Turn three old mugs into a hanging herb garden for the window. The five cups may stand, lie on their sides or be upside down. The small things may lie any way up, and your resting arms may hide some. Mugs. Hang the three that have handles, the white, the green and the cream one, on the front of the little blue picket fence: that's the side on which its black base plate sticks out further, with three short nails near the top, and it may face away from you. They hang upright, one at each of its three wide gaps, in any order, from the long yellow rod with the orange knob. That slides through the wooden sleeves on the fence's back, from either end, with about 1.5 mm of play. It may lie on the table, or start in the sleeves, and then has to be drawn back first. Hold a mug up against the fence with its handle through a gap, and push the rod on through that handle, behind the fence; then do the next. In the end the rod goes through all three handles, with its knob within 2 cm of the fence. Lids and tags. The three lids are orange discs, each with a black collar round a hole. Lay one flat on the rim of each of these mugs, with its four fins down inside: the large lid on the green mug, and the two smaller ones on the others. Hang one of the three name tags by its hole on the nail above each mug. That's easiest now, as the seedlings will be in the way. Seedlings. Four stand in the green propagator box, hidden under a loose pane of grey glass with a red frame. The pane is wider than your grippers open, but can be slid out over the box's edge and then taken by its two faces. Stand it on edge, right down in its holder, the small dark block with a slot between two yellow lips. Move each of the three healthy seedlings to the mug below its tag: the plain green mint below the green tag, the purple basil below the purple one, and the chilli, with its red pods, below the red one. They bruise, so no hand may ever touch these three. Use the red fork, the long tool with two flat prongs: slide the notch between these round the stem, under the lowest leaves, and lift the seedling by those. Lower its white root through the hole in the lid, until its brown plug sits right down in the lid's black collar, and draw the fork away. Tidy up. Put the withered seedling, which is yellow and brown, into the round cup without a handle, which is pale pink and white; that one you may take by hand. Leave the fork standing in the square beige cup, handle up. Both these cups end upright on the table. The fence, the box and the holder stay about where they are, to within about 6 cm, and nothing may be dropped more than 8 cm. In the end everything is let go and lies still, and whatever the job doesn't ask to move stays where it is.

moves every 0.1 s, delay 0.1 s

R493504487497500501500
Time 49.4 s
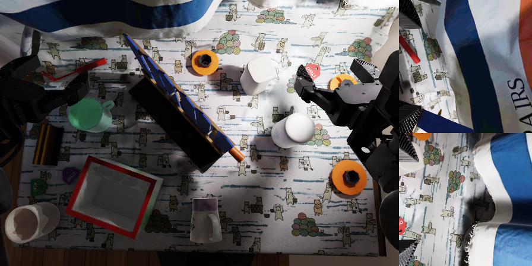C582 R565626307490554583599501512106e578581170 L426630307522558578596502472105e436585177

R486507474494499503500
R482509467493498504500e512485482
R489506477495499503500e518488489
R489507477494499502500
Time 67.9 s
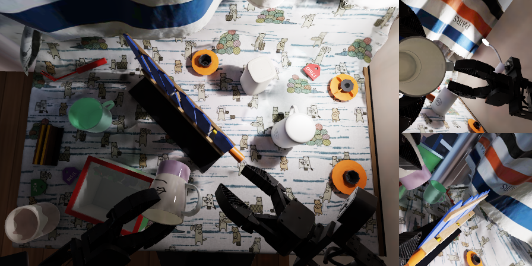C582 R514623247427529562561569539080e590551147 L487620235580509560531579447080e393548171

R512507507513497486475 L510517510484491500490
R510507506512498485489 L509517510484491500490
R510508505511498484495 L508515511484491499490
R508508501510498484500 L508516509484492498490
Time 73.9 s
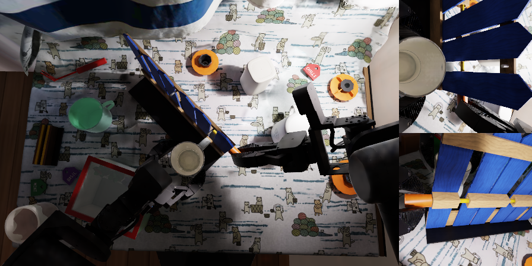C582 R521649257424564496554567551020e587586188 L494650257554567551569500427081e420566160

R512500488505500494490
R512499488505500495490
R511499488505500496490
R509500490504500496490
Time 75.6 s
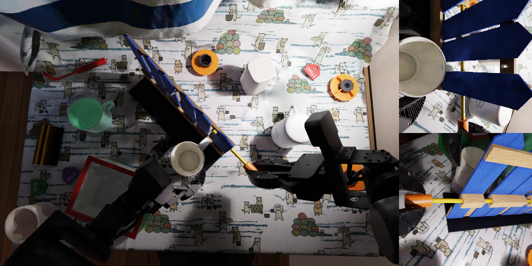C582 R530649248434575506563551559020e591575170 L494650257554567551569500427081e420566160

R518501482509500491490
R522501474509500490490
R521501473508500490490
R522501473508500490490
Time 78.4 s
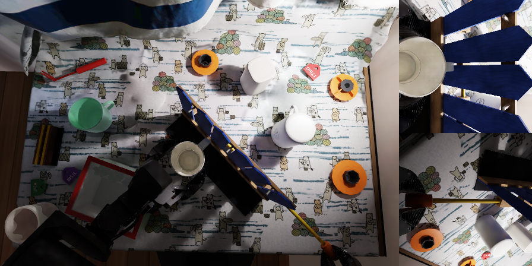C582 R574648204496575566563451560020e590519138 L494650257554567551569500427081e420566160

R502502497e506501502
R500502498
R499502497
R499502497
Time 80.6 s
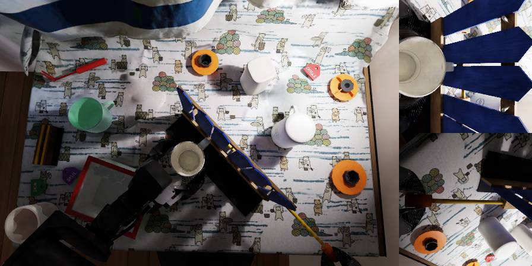C582 R574649204496578563564454562020e591519138 L494650257554567551569500427081e420566160

R500500500500500500490
R500500500500500500490
R497500504
R497498503
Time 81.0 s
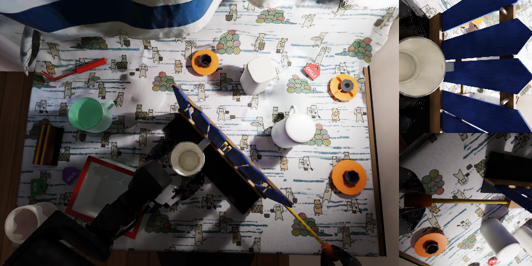C582 R574650204495579561564456563020e591519139 L494650257554567551569500427081e420566160

R497497502
R497497502
R498497503
R498498503
R498498503
R495498505500500502490
R493498508498500503490
R491494511498499505490
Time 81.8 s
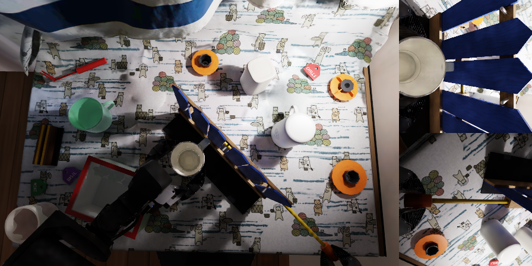C582 R574650204495580559565458563020e592518139 L494650257554567551569500427081e420566160

R490488512500499506490
R492488512500499505490
R492493511498499503490
R490496514499500503490
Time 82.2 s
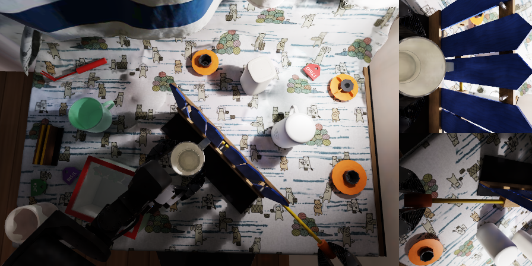C582 R572648206489583555567465566020e594517139 L494650257554567551569500427081e420566160

R489496516501501505490
R489496516501501506490
R489496516500499504490
R490498516498499502490
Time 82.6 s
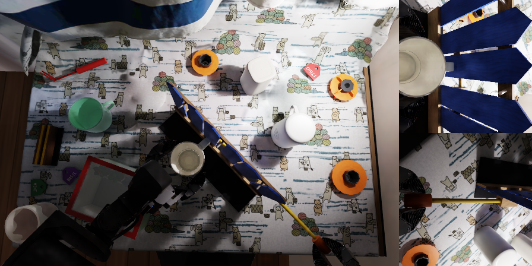C582 R568649209485584552568471567020e594519140 L494650257554567551569500427081e420566160

R490498516499501504490
R492497514501502505490
R494497512500499503490
R494498510498497501490
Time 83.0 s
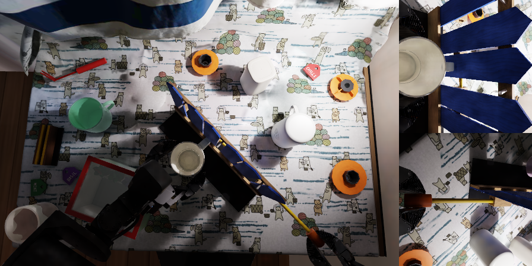C582 R565649212481585549570477568020e595521140 L494650257554567551569500427081e420566160

R494497510
R493497510500501503490
R493497509501503505490
R496497508502502503490
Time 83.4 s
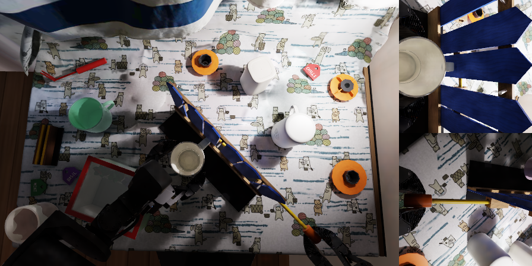C582 R563649214478586547570481568020e595522140 L494650257554567551569500427081e420566160

R499498506
R499497505
R499497505
R499497505
R499497505
R499497505
R499497505
R499498504
R499498504
R499498503
R499498503
R500498503
R500498503
R500498503
R500499503
R500499503
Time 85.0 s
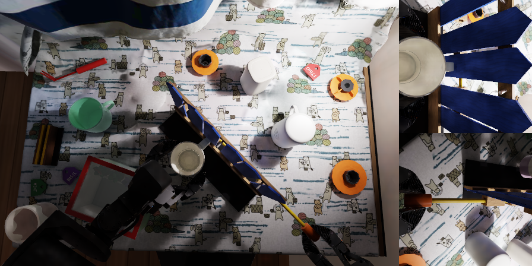C582 R563649214478585548571480568020e595522140 L494650257554567551569500427081e420566160

R500499503
R500499503
R500499503
R500499502
R500499502
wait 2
R497499504499500501490 L498500498
R494500506497500502490 L497500496
R492500508497500503490 L495500495
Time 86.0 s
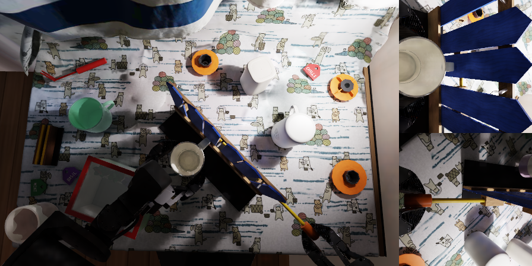C582 R562649216477586546571483568020e595523141 L494650256554567551569500427081e420566160

R492500508497500504490 L494500495
R492500508497500504490 L496500497
R493500508498500503490
R493500507498500503490
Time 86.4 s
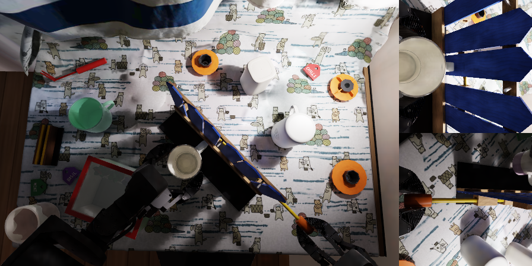C582 R559649219473586543572489568020e596527141 L493651255554567550569499427081e419565159

R493500507497500503490
R493500507497500503490
R493500507497499503490
R493500507497499503490
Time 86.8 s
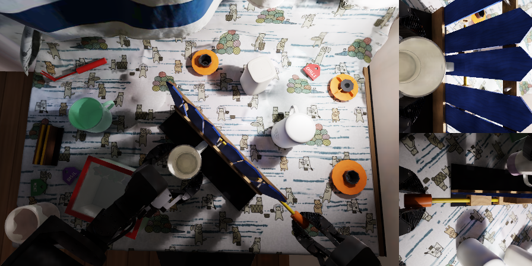C582 R557649221469587539572495569020e596530142 L492650255554567551569500427081e419565159

R493500507497500503490
R492500507497500504490
R492500508497500504490
R493500508497500503490
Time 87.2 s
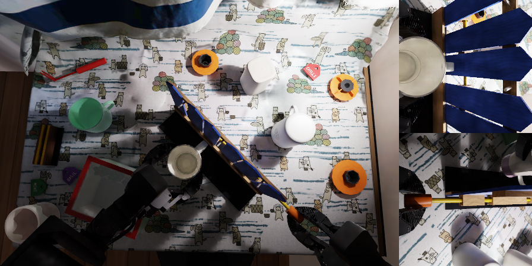C582 R554649224465587536573501569020e597534143 L492650255554567551569500427081e419565159

R493500507497500503490
R493500507497499503490
R493500507497499503490
R493500508497500503490
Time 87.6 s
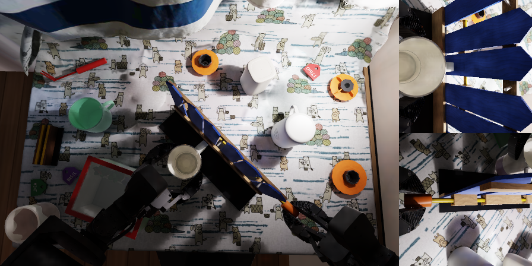C582 R551649227461587531572508569020e598540145 L492650255554567551569500427081e419565159

R493500507497500503490
R493500507497500503490
R493500507497500503490
R493500508497499504490
